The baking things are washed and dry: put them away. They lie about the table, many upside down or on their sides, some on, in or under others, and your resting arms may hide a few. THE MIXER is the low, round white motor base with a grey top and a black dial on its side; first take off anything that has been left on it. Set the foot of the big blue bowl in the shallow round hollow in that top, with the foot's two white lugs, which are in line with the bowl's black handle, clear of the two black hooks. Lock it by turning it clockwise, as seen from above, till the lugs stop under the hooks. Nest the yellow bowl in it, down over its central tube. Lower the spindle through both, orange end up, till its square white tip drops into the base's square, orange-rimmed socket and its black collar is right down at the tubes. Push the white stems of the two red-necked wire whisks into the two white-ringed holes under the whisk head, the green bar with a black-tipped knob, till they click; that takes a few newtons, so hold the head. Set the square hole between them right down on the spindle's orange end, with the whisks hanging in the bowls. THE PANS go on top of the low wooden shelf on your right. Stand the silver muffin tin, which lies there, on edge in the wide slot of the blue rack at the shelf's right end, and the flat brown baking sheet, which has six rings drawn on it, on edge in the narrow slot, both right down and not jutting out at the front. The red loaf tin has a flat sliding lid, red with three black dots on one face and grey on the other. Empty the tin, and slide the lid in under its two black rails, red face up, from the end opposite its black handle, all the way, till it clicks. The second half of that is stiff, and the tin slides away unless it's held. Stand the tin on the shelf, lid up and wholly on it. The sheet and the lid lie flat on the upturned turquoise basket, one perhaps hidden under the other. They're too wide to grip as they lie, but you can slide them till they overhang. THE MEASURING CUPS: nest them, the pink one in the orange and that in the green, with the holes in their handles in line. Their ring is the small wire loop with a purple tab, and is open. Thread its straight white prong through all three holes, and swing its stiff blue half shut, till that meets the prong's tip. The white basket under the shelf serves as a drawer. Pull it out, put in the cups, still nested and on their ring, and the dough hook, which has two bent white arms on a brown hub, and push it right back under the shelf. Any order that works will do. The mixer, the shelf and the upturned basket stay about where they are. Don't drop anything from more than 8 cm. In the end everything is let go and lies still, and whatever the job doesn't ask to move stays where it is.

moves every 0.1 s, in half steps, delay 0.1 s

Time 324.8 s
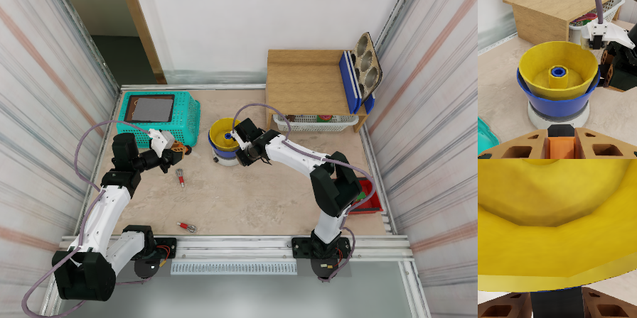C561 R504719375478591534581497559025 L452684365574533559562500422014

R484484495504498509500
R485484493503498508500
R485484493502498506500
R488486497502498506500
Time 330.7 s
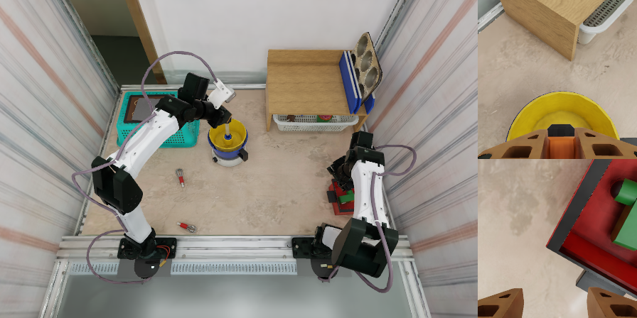C561 R585712346502598520547517413037 L487678394555569546564500423014

R532522432460528507500 L499494498
R526518434463524507500 L499494498
R524518435463524507500 L499494498
R519518434463520507500 L499494498
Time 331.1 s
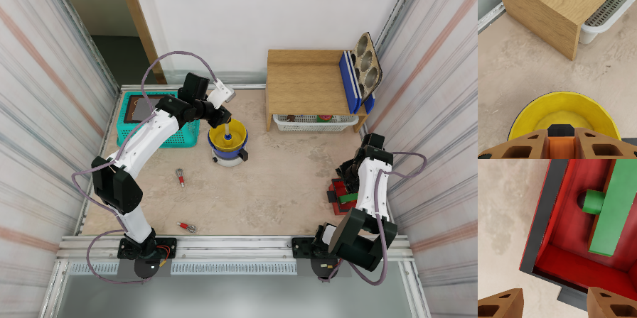C561 R591713343503599515535514407037 L487678394555569547564501423014

R514518435463518507500 L499496498
R513518436464518509500
R513518436464518509500
R510518439464516509500
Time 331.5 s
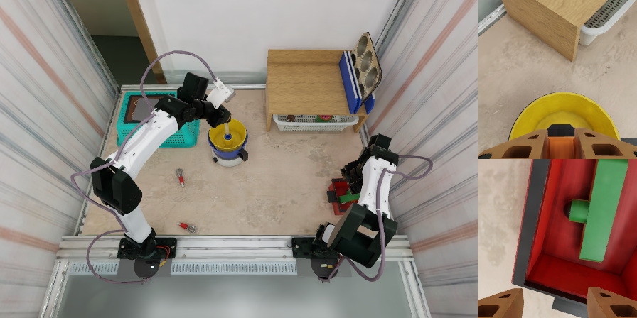C561 R595713342503599514528512405037 L487677394555569547564501423014

R505518439464512509500
R499516441466510508500
R496516441466508508500
R493516440466508508500
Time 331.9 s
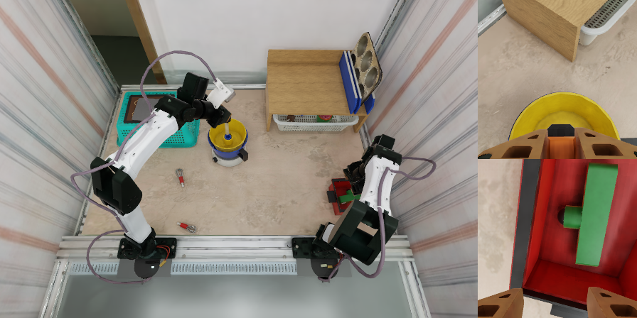C561 R596714342502599513524512404037 L487677394555569547564501423014

R493516440466506508500
R493516440466506508500
R494514445470506507500
R493508453475504506500
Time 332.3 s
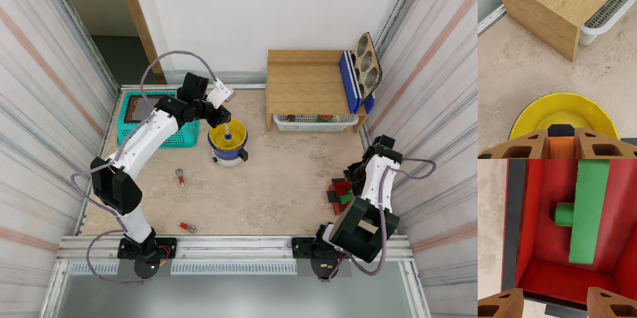C561 R596715340501600508523507403037 L487677394555569547564501423014

R492504462481502504500
R490502473485500503500
R491502482491500504500
R495500489
